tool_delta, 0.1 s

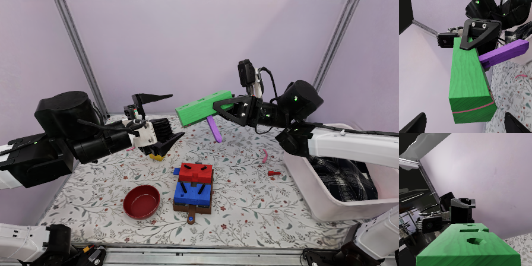R 32 228 371, -95 -28 -13, -24 43 87, 60. L -61 242 346, 84 0 54, 26 88 -40, 86. Camera 649, 0 64 77, 100 1 0

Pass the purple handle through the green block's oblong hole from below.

R517498500497505499459 L501490505506503498499
